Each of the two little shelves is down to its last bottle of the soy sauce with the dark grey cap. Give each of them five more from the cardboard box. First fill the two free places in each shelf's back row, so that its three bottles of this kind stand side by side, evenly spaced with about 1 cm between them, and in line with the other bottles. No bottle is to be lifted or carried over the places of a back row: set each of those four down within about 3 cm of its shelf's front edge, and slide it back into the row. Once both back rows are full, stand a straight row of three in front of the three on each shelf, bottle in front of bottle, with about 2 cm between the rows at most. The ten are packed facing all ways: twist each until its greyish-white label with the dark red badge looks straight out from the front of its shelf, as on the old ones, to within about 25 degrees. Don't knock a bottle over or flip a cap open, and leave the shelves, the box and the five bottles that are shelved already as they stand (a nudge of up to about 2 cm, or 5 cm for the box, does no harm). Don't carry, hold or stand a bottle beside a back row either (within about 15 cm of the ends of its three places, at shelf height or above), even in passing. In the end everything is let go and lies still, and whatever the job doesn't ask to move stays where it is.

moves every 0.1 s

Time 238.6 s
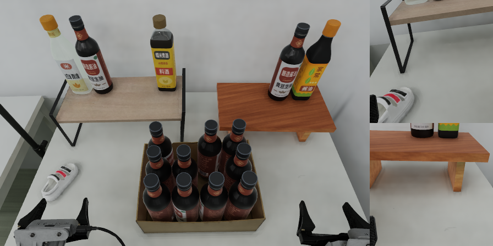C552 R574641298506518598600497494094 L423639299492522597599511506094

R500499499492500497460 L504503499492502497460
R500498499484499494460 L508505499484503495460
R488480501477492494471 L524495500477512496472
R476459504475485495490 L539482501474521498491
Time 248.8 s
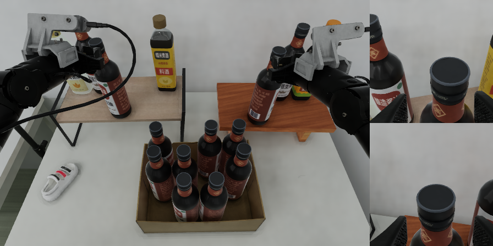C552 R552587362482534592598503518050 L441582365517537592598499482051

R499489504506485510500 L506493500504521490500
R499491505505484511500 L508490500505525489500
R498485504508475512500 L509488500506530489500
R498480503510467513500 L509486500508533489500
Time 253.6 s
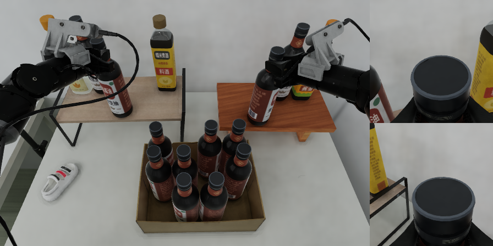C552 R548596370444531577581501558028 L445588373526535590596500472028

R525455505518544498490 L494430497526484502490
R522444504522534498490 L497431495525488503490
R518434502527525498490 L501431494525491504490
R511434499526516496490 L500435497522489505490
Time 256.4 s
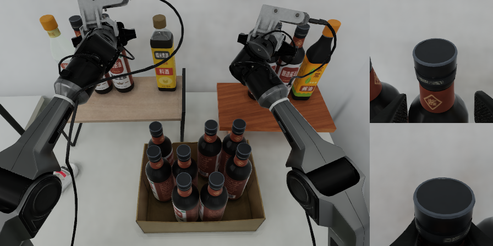C552 R555595397546528584588499452031 L445586392477536591597501524051

R510454490510502487524 L493467486508499510500
R505451483511502487517 L491471494508499510500
R501448475511502487500 L491474496508499510500
R497446469512502488500 L491474497508499510500
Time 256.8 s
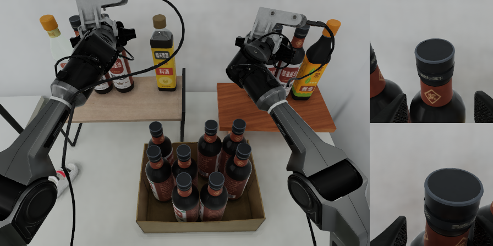C552 R553595393546530583588497452050 L445585390477535591597501524051

R496444466513502488500 L491474497508499510500
R503446475513502488500 L492475498508499510500
R509449485513502488500 L494480499506500508500
R513452493513502487500 L496487500504500507500
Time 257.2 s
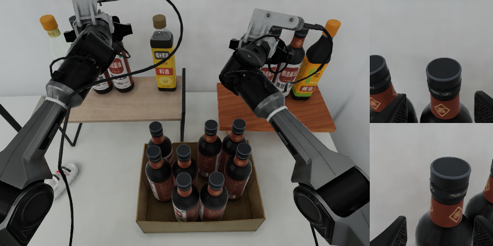C552 R548593387545530584588498453050 L443579390476529592597504524051

R514454495513502487500 L497493501502500505500
R514454495513502487500 L497497501501499504500
R514453495513502487500 L499499501
R512456497512502488500
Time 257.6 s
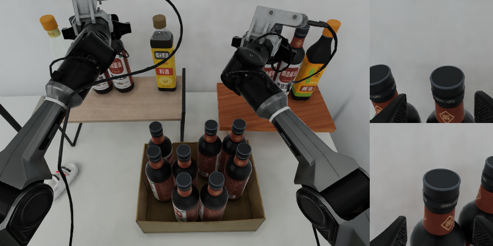C552 R550590386546527584588498452050 L443578390474527593597507525051

R509465499510502489500
R507474501508501490500
R506480500506501491500
R505485500504501493500
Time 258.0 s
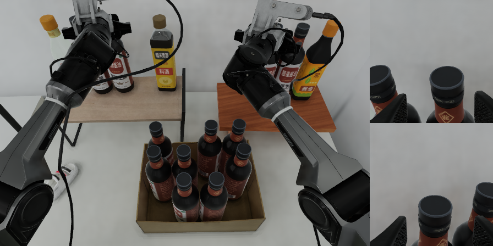C552 R551584386547519586588496452050 L443578390474526593597507525051

R504491500502501495500
R503496500501501497500
R502498500
hold
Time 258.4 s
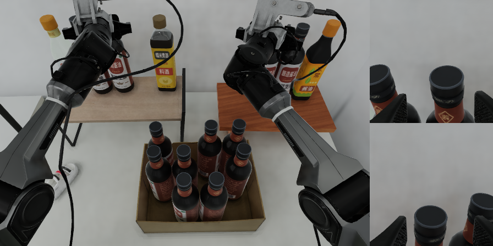C552 R552581386549515586587494452050 L443578390474527593597507525051

hold
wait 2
R498502496501498503500 L503504494500502495500
R496504491503496507500 L507507488501504489500
R493513478500489507500 L513517473498513490500
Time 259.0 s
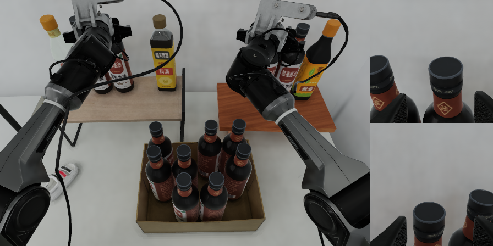C552 R552582384546516587589497454050 L444580388477529593597504523051

R491521468497483505500 L519522461496522493500
R488533455493474504500 L521524452496528495500
R486542446490468504500 L522525449497530496500
R483543442489464505500 L519521455498525495500
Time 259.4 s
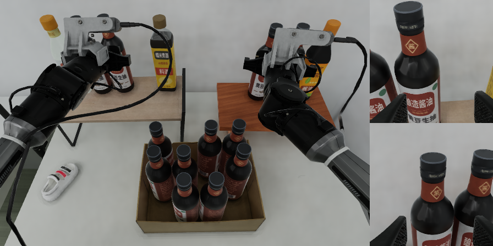C552 R550590368519523595598499481050 L449588371505536593600500494051

R479542441489463506500 L516517463499521495500
R479532452493468506500 L513518468497518495500
R479523463496474506500 L512520469496517495500
R484514477498482506500 L515522465495519494500
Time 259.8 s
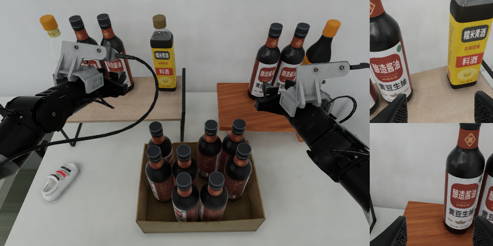C552 R547597351487530594599501513050 L454595357527541587596499471051

R488510485500487507500 L517525461494521494500
R492510490499490507500 L523527450493527493500
R495510492498492508500 L528528442492531492500
R495511492497492508500 L532528434493535492500
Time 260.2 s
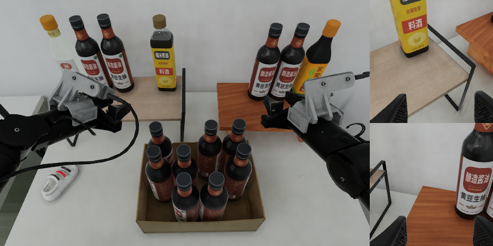C552 R547600345478532592597501523050 L458601342548546575585498447051

R495514491496492508500 L535528430493538492500
R492517484494489509500 L533528435493536494500
R490518478493486510500 L532528440494533496500
R483518466494477511500 L527524457494524496500
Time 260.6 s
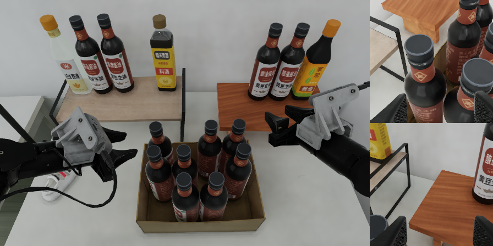C552 R546604335463537585592503539050 L465612318570553547555502417051

R476517456495469513500 L524519470494517495500
R468521453496466510500 L519511484493510493500
R463523453497466507500 L516504491492506491500
R466521466497474506500 L515500495492503489500
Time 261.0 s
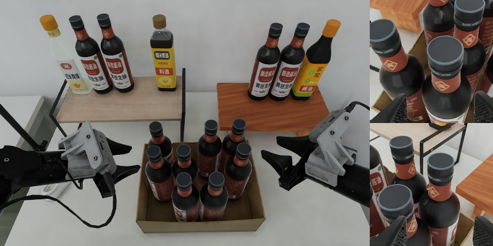C552 R540613318439543566573500568050 L466616313571557541547505412051

R471516478497481507500 L515499496492502488500
R479506493496490511500 L515498497492502487500
R483499500496495513500 L515498497492502487500
R485494504495497515500 L513497498492501488500
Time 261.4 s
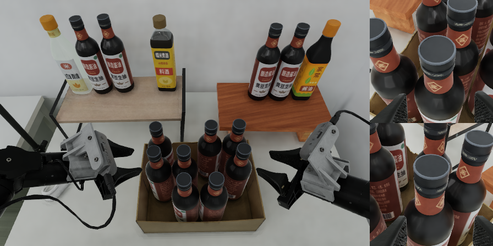C552 R538618313435547560566495575050 L468617312573557538545501411051

R485493505495498516500 L510495500494500490500
R485493506495498516500 L508494501497499492500
R485492506495498516500 L505494502499499494500
R487491506495499516500 L503496501499499496500
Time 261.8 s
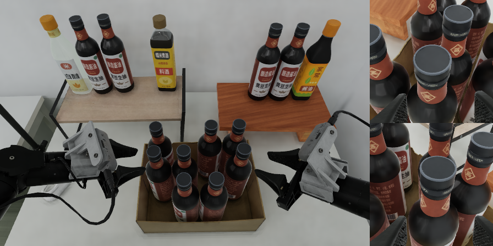C552 R537618312433546559565497576050 L470616312577553536545495411051

R489490506497500514500 L502497501
R492489505499500512500
R494489504500501510500
R495490502500501507500
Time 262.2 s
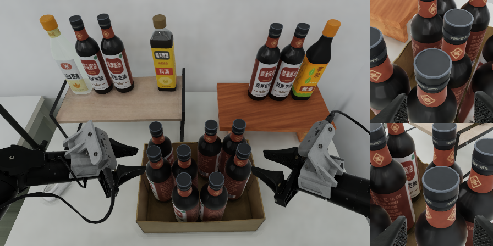C552 R535617313430542557564504576050 L470616312577552536545495411051

R497492501500501505500
R498495501500501503500
R499497501
hold
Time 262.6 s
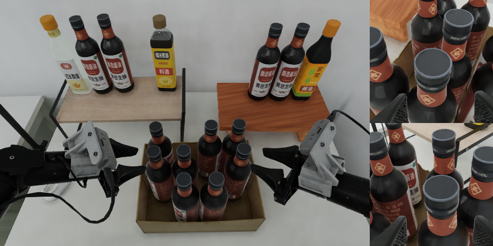C552 R534615314429539558565506576050 L470616312577552536545494411051

hold
hold
hold
R494505505502492498500 L506508505502503500500
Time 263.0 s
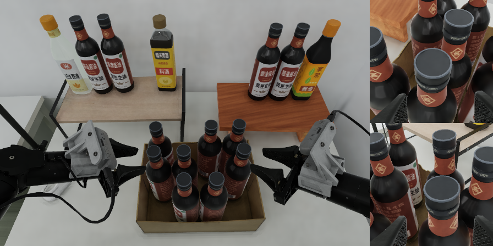C552 R534615314428539558565507576050 L470616312577552536545494411051

R487511509504485496500 L511517509504505501500
R479517512505478494500 L519525512506507501500
R473518512506474493500 L523529513507507501500
R477514511505481494500 L520523510506505500500
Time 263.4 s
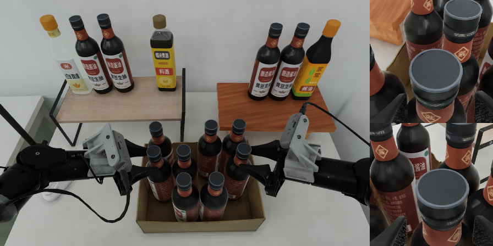C552 R528624319421544542548503587050 L476624316580551532539498408051

R482508508505488496500 L516515506504504500500
R489501503504494498487 L509507502503502500487
R494497501504497499487 L505503499502502501487
R497494498504498500468 L502501497502502501468
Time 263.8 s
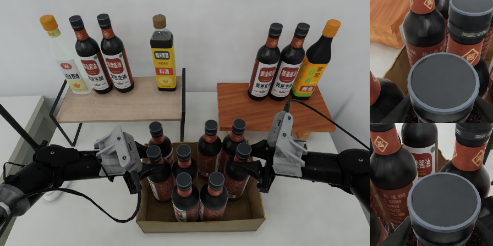C552 R525626321420545538543501590034 L479627318580550533538499408034

R497494497503498500474 L502501496501502501474
R495477497506498504484 L504484498504502497485
R492460498509498507485 L506467500507501494486
R494452498509502506485 L504458501508498495486
R496444499509505506490 L501448503509494495490
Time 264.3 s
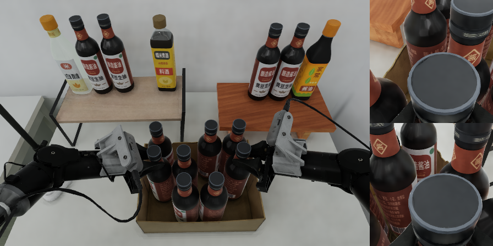C552 R525625322420545540545501589028 L479626318579551534540499408028

R500421499511513506490 L496426504511486495490
R503404499512519506490 L492405506513480494490
R508389498514524507490 L489389506515476492490
R512381497516527508490 L486382505517474490490
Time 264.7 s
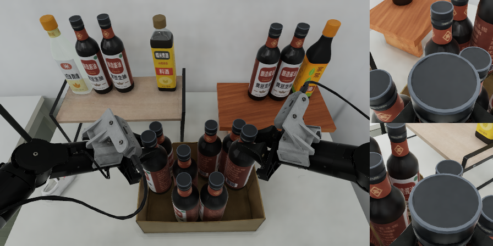C552 R526607322428545553559499581028 L478609319572551547554501416028

R520389498517527509490 L482383505519473488490
R529397502519528509490 L478383506521473486490
R547414512519529508490 L465393512521472487490
R561425522520532506490 L453399517522471488490
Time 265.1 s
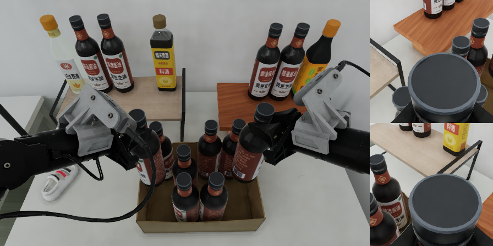C552 R532592323441545567576501565028 L475592318560551561571500430028

R567428540524534505490 L443405530524469490490
R566427553527535503490 L437408541526467492490
R546419561531532504490 L448405556530467491490
R530409563535530505490 L462401566534468491490
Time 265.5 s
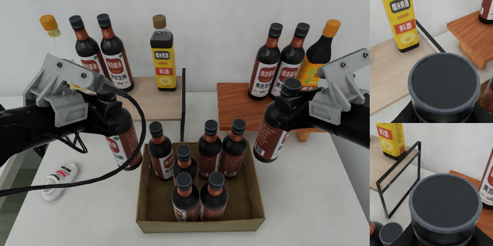C552 R546591338463546581591498542028 L461585329538553576589501454028

R508403555536524505490 L478406572534471492490
R492397545537518506490 L490408573535474492490
R483398540536516505490 L495409571534474494490
R478399538535515504490 L495409570534474495490
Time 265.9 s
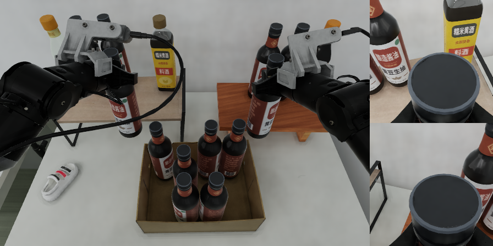C552 R542590356485546587598497518028 L459584355509553584599503487028

R480403536534514503490 L492411560534477497490
R483407533533512502490 L489414550534480498490
R490411522533506501490 L487415532533488500490
R496411512533501499490 L486414519533494501490
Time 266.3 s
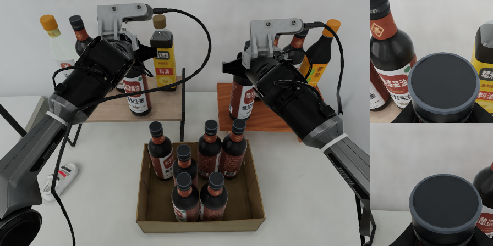C552 R533593371501545589600498500028 L462589374489551585599502512028

R502427504528498497490 L487426507528500504490
R504441500524496495490 L488437502525502505490
R505450498520496494490 L488448501520502506490
R505459499516496493490 L488462502515501507490
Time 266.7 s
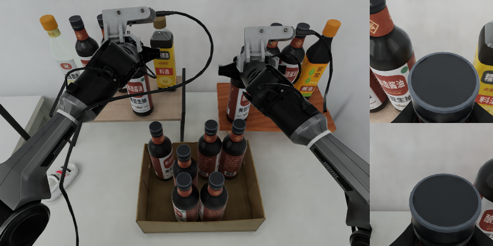C552 R533597373503545589600499497028 L462591376487551585599502514028

R505458499516496493524 L489460502515502507524
R506455498516496493524 L489458502516502507524
R507452488515497493517 L488454492515501507517
R510446478515498493500 L488448481515500507500
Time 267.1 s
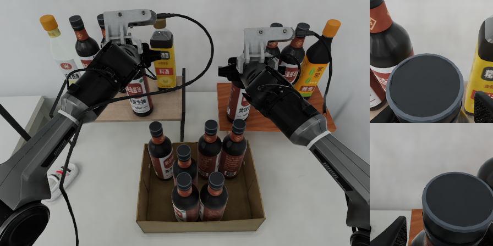C552 R533598372503546589600498497050 L462592375487552585599502514050

R511444470515498493500 L489443473515500506500
R512441466515499494500 L488439470516500506500
R512445476516499494500 L486444480516500506500
R512450487516499494500 L485450490516499506500
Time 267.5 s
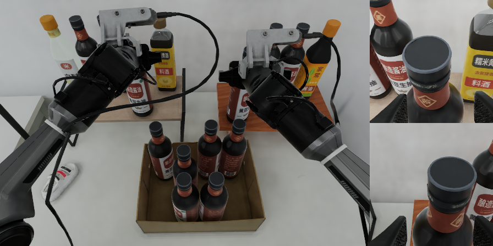C552 R532594364503546589600498497050 L464587367488552585599502513051

R512455495516499493500 L484456498516499506500
R512457497515499493500 L485458500516500506500
R512456498515498493500 L485457500516500506500
R512456498516498493500 L485456501516500507500
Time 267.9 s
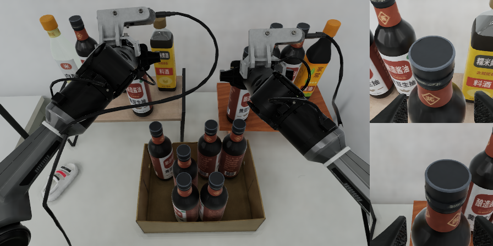C552 R533593363504545589600498497050 L463586366487551585599502514051

R510460499515498493500 L486460501515500506500
R508470501512499493500 L489470502511500506500
R506483502507500494500 L492481503508499506500
R504491503504500495500 L494490503505499505500
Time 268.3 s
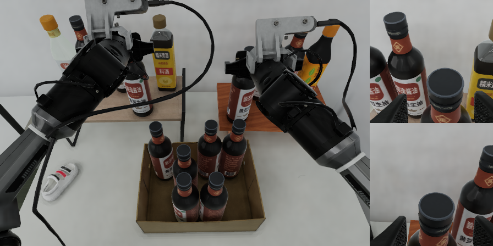C552 R534584362503535594600495499050 L461577366486541590599503513051

R503495502502500497500 L496494503503499504500
R502497502 L498497502
R502498501
R502499501
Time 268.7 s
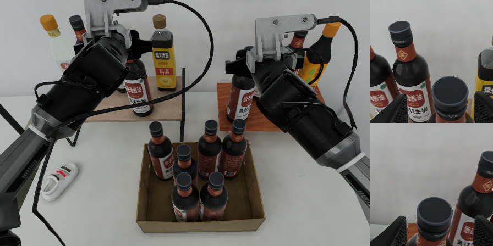C552 R535583363503534594600493499050 L460576367485539591599505514051

hold
hold
hold
hold
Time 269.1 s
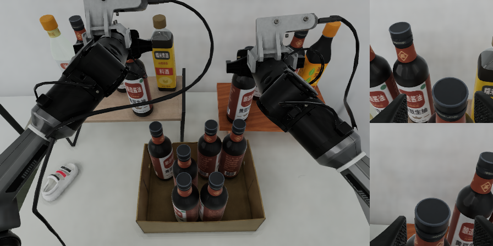C552 R535583363504534594600493499050 L460576367485538591599505514051

hold
L500502500
L500502500
L500502500
R497508502499492502500 L504512502500505497500
R494515504499484504500 L508522503501510495500
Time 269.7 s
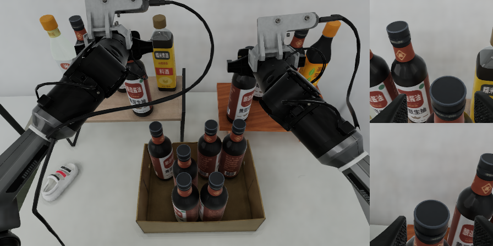C552 R535583364500534594600493502050 L461578367488538592599505511051

R493517504499478506500 L508532511502516494500
R492515502500477508500 L507534516503520493500
R494509502501480508500 L505523518504516493500
R495505503501484509500 L506510517504511495500
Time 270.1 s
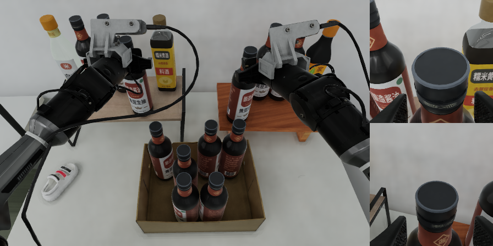C552 R536589365480537591597498522050 L461589372503538593600502496051

R495502505500485508500 L505499510503506495488
R494501506499485508500 L505498505501504496488
R489501510499482508500 L504497502501502496468
R484503513498480508500 L503494501501501495474
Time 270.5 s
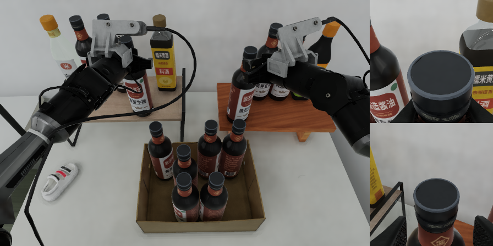C552 R536591367464538585592500539050 L461590375507537593600502492029

R482503514499483508500 L504462496510503492485
R481502512499488508500 L505430491519506491486
R485499507499494508487 L503438493516501492486
R488497503498497509487 L501445495514496493490
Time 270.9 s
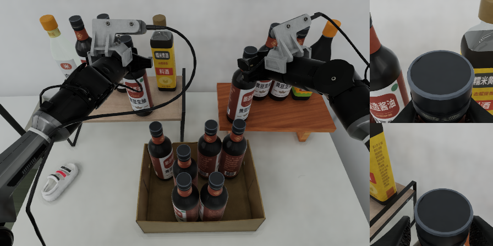C552 R533593371452538579586500552042 L461590375505537593600501494028

R490495501498498509468 L500444503514494493490
R491495500498499509474 L499441512515495494490
R495473498505505512483 L500437520516499494490
R500450497511512514483 L501435523517502495490
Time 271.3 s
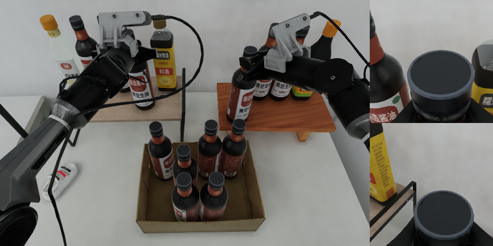C552 R533593372453538580586500551031 L462590383498537593600500503028

R502444497514517514483 L499430524518504495490
R502438496517520515490 L498427523518504495490
R500433493519518515490 L497423520519504495490
R496427491521514516490 L496420517520504494490
